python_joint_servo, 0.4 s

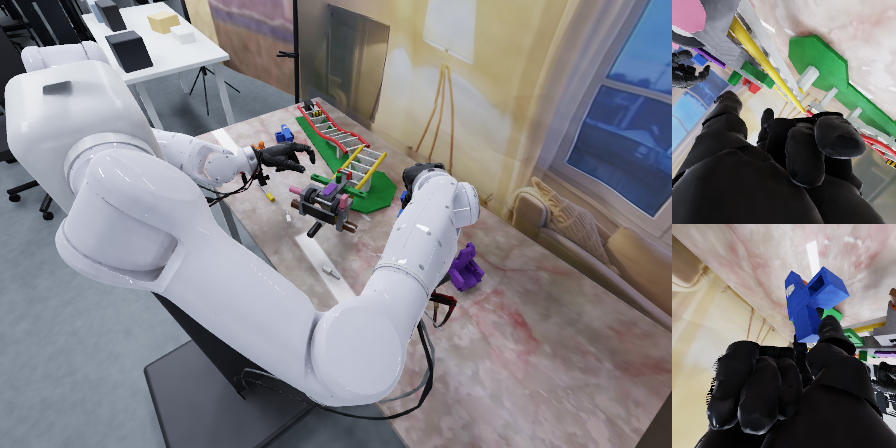R joints -45 -32 39 -87 -43 -32 7, 522 -192 230, -14 40 -90, -88 -46 -7, 24, tips -14 -134 178, -13 -170 182, -18 -134 104, -4 -136 98, 14 -135 95. L joints 95 -42 -46 -116 10 20 41, 408 95 193, 42 -91 -1, 91 42 -8, 37, tips 4 131 197, 6 178 185, 1 131 108, 14 131 99, 30 132 94. Camera 39 -550 773, 39 54 -75, 81 -59 0
right.servo_j([-0.792, -0.566, 0.689, -1.525, -0.744, -0.560, 0.115])
right.gripper.move(0.024)
right.move_thumb(-0.014, -0.134, 0.178)
right.move_index(-0.013, -0.170, 0.182)
right.move_middle(-0.018, -0.134, 0.104)
right.move_ring(-0.004, -0.136, 0.098)
right.move_little(0.014, -0.135, 0.095)
left.servo_j([1.654, -0.726, -0.799, -2.026, 0.169, 0.351, 0.720])
left.gripper.move(0.037)
left.move_thumb(0.004, 0.131, 0.197)
left.move_index(0.006, 0.178, 0.185)
left.move_middle(0.001, 0.131, 0.108)
left.move_ring(0.014, 0.131, 0.099)
left.move_little(0.030, 0.132, 0.094)

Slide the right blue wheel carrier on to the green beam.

right.servo_j([-0.810, -0.683, 0.680, -1.459, -0.623, -0.521, 0.145])
right.gripper.move(0.011)
left.servo_j([1.656, -0.729, -0.798, -2.027, 0.172, 0.355, 0.722])
left.gripper.move(0.035)
left.move_index(0.007, 0.178, 0.185)
